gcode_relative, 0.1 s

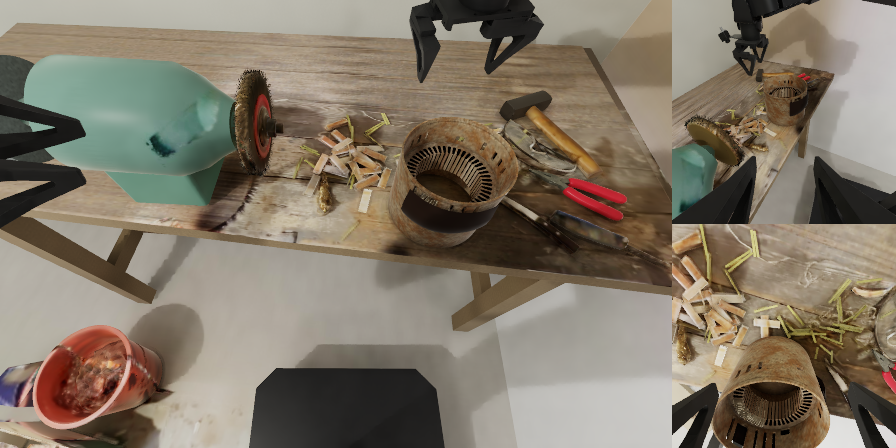R 626 -143 197, 6 -1 -100, 17 -99 2, 99. L 365 220 303, 37 -88 -29, -93 -37 -5, 45. Base. Camera 217 26 458, 50 1 -87, 0 -100 -1

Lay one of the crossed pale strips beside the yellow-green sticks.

T1 G91 G1 X0.0 Y0.0 Z0.0 A0.0 B0.0 C0.0 S99.1
T2 G91 G1 X0.0 Y0.0 Z0.0 A0.0 B0.0 C0.0 S44.5
M100 (base) 4.9 0.6 0.1
